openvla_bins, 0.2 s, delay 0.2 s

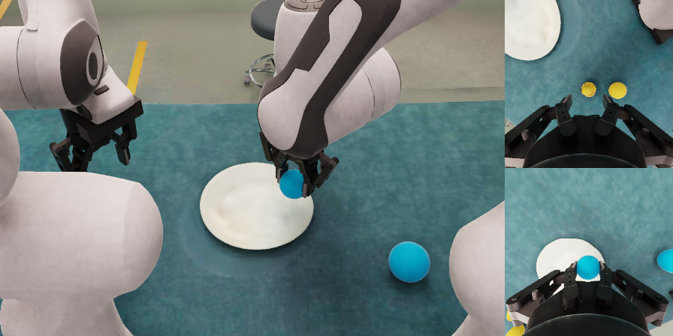R 71 22 849, 0 68 73, 79 45 -42, 41. L -243 1 834, 1 71 70, -68 52 -52, 64. Camera 705, 0 -69 -73

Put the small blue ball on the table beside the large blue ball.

131 126 123 128 128 128 2 128 124 123 128 128 128 194
